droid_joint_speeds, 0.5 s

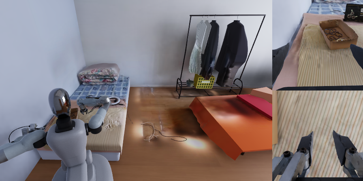R joints 34 66 -74 76 148 -27 59, 658 -79 105, 41 0 -91, -1 -100 -1, 30. L joints -25 28 83 -134 -72 -8 -5, 424 342 248, 93 -23 -28, -24 -97 -2, 92. Camera -924 -256 1275, 82 -29 -49, -33 -94 0

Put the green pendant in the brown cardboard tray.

[-0.11, -0.26, 0.06, 0.12, -0.05, 0.07, 0.04, 0.60, 0.00, 0.00, 0.00, 0.00, 0.00, 0.00, 0.00, 0.00]
